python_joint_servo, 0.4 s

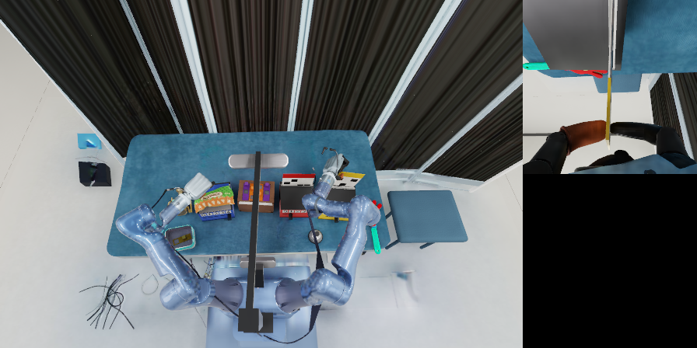R joints 69 -64 23 -100 21 84 -106, 497 -375 258, -7 -63 -78, 100 -10 -2, 0, tips 5 105 98, -7 111 128, -13 79 74, -29 84 66, -47 88 59. L joints -64 -64 32 -89 74 82 7, 448 237 209, 18 -18 -97, 68 -69 25, 27, tips -2 101 113, 15 128 134, 23 76 91, 36 81 75, 55 88 71. Camera -86 -26 1383, 46 1 -89, -1 -100 -2
right.servo_j([1.206, -1.126, 0.396, -1.744, 0.362, 1.462, -1.858])
right.gripper.move(0.000)
right.move_thumb(0.005, 0.105, 0.098)
right.move_index(-0.007, 0.111, 0.128)
right.move_middle(-0.013, 0.079, 0.074)
right.move_ring(-0.029, 0.084, 0.066)
right.move_little(-0.047, 0.088, 0.059)
left.servo_j([-1.113, -1.119, 0.555, -1.548, 1.292, 1.431, 0.123])
left.gripper.move(0.027)
left.move_thumb(-0.002, 0.101, 0.113)
left.move_index(0.015, 0.128, 0.134)
left.move_middle(0.023, 0.076, 0.091)
left.move_ring(0.036, 0.081, 0.075)
left.move_little(0.055, 0.088, 0.071)

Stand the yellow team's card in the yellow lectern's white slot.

right.servo_j([1.200, -1.139, 0.389, -1.740, 0.343, 1.459, -1.853])
right.move_thumb(0.005, 0.105, 0.099)
right.move_index(-0.007, 0.110, 0.128)
left.gripper.move(0.030)
